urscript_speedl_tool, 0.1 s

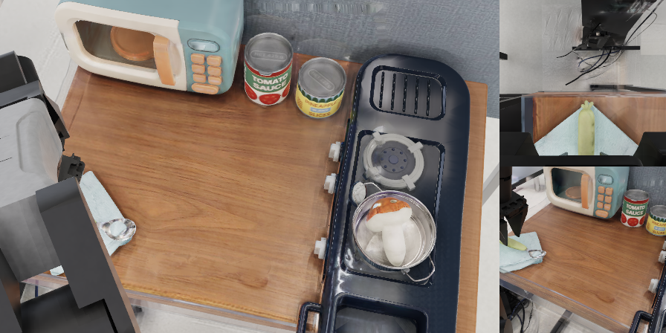R -233 778 319, -32 95 5, 20 2 98, 37. Camera 822, 0 90 44, 100 0 0

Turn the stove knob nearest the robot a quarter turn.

speedl(in_tool([-0.128, 0.024, -0.098, 0.09, -0.32, -0.04]), a=5)
rq_move(129)
